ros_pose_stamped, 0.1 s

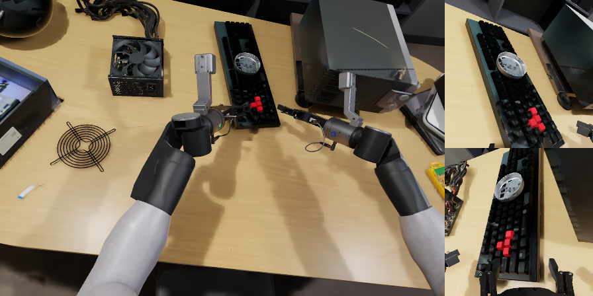R 586 -152 77, 70 46 -55, 16 -85 -50, 70. L 589 22 80, 65 -52 -55, -27 -84 48, 70. Camera 135 205 726, 44 -19 -88, -7 -98 18
right_pose: {position: {x: 0.5859, y: -0.1518, z: 0.0774}, orientation: {x: -0.881, y: 0.025, z: -0.387, w: 0.270}}
right_gripper: {position: 0.0704}
left_pose: {position: {x: 0.5887, y: 0.0215, z: 0.0796}, orientation: {x: 0.880, y: -0.029, z: 0.379, w: 0.285}}
left_gripper: {position: 0.0704}

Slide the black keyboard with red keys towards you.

right_pose: {position: {x: 0.6026, y: -0.1420, z: 0.0698}, orientation: {x: -0.881, y: 0.025, z: -0.387, w: 0.271}}
left_pose: {position: {x: 0.6045, y: 0.0024, z: 0.0703}, orientation: {x: 0.882, y: -0.023, z: 0.372, w: 0.288}}
